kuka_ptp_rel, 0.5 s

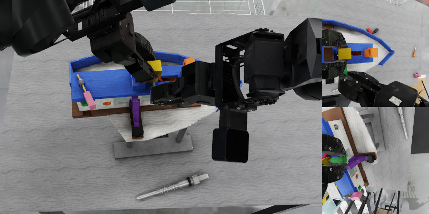R joints -71 -55 70 -112 22 -31 59, 429 -59 268, 21 50 -84, -5 86 50, 15. L joints -87 25 -74 -95 49 67 -46, 485 -50 295, 2 -51 -86, -100 -4 0, 24. Camera 153 3 867, 40 -10 -91, -6 -99 8

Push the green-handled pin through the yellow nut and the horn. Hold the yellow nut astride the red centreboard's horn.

R: PTP_REL {A1 -0.76, A2 1.61, A3 0.20, A4 3.12, A5 0.08, A6 -1.48, A7 -0.16}
R: GRIP(0.0)
L: GRIP(0.0)
